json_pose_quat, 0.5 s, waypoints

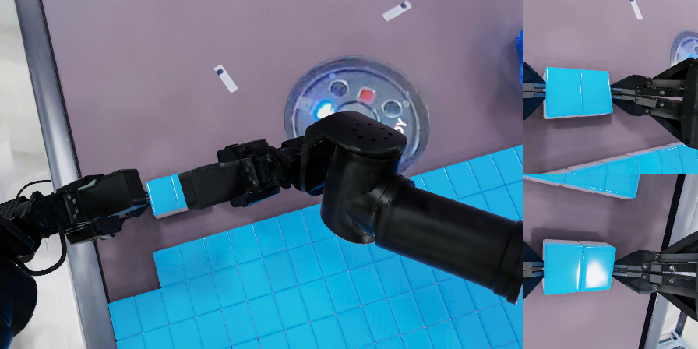R 469 61 23, 27 53 -80, 94 4 34, 2. L 467 171 27, 23 -56 -80, -97 -4 -25, 3. Camera 158 64 925, 32 -8 -94, -25 -97 0
{"right": {"position": [0.469, 0.061, 0.023], "rotation": [0.077, -0.624, -0.715, -0.304], "gripper": 0.002}, "left": {"position": [0.467, 0.171, 0.027], "rotation": [0.118, 0.659, -0.681, 0.296], "gripper": 0.003}}

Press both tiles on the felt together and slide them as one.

{"right": {"position": [0.468, 0.084, 0.023], "rotation": [0.076, -0.622, -0.716, -0.306]}, "left": {"position": [0.464, 0.188, 0.024], "rotation": [0.119, 0.657, -0.683, 0.295]}}
